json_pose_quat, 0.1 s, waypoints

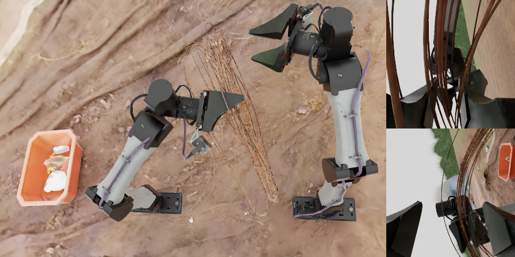R 383 -76 834, 37 92 -13, -25 -4 -97, 87. L 237 -31 829, -15 -99 -3, 30 -2 -95, 29. Camera -33 -64 1575, 25 18 -95, 4 -98 -18
{"right": {"position": [0.383, -0.076, 0.834], "rotation": [0.658, -0.718, 0.222, -0.051], "gripper": 0.087}, "left": {"position": [0.237, -0.031, 0.829], "rotation": [0.056, 0.161, 0.699, -0.695], "gripper": 0.029}}

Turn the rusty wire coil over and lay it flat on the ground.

{"right": {"position": [0.365, -0.046, 0.819], "rotation": [0.622, -0.739, 0.256, -0.042], "gripper": 0.057}, "left": {"position": [0.234, -0.030, 0.825], "rotation": [0.045, 0.159, 0.707, -0.688], "gripper": 0.000}}
